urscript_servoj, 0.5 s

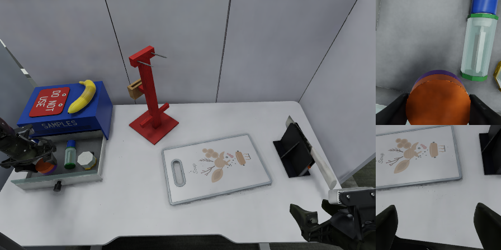R joints 3 21 -35 9 65 -5, 131 -267 237, 69 18 -70, 15 -98 -11, 70. L joints 33 105 -72 -7 57 14, 316 479 89, 10 -3 -99, 38 -92 7, 55. Camera -11 -10 699, 63 2 -78, 1 -100 -2
servoj([0.0469, 0.3619, -0.6193, 0.1642, 1.1334, -0.0942]) # right
rq_move(76) # right
servoj([0.5838, 1.8338, -1.2568, -0.1294, 0.9959, 0.2442]) # left
rq_move(113) # left

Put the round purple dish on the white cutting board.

servoj([0.0654, 0.6369, -0.7472, 0.3015, 1.1459, -0.0353]) # right
servoj([0.5453, 1.6193, -1.1415, -0.3331, 1.0278, 0.3341]) # left
rq_move(217) # left
